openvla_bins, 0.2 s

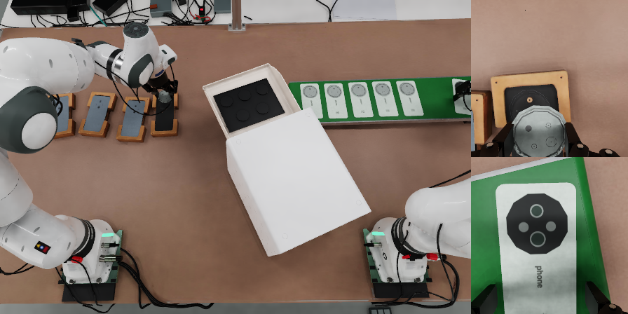R 923 -225 1125, 2 35 94, 98 16 -8, 89. L -282 -245 1120, 0 32 95, 100 4 -2, 53. Camera 1047, -2 -35 -94

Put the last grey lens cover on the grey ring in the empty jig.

128 129 130 128 128 128 255 121 134 143 127 125 123 120
